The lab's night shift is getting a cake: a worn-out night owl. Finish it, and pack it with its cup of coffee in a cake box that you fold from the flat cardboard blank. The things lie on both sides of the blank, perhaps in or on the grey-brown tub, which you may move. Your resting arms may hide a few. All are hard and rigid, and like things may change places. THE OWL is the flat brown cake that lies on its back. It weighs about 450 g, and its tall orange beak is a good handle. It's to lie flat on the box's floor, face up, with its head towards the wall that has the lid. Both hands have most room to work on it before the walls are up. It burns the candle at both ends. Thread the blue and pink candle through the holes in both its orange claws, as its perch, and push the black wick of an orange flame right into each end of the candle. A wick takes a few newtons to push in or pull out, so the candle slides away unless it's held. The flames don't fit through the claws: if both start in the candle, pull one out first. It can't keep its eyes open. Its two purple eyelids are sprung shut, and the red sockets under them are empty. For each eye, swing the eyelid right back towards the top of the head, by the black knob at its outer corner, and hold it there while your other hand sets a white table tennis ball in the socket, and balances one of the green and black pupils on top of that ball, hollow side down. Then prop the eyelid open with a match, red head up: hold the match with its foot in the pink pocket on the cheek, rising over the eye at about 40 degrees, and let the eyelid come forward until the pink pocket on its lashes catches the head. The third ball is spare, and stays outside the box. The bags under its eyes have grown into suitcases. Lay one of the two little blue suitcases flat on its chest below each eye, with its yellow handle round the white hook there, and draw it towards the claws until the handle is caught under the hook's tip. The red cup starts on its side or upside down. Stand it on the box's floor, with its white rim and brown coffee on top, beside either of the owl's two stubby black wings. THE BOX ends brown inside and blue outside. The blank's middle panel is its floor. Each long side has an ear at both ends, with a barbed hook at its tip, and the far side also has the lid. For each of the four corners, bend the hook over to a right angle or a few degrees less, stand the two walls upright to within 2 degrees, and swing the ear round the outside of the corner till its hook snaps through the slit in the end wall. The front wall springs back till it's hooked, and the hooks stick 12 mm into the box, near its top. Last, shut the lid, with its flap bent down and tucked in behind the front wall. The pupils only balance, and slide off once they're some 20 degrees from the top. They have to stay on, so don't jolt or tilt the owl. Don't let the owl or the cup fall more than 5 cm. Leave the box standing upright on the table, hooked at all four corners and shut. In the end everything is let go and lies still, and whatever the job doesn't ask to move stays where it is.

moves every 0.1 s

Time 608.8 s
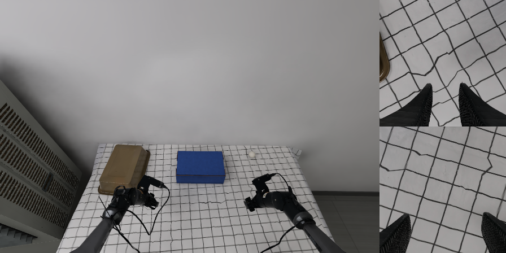C547 R578707326486592535593500537069 L460706329516593534591500458025

hold
hold
hold
hold
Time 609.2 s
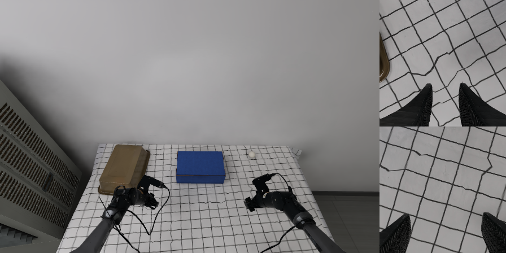C547 R578707326486592535593500537069 L460706329516593534591500458025

done
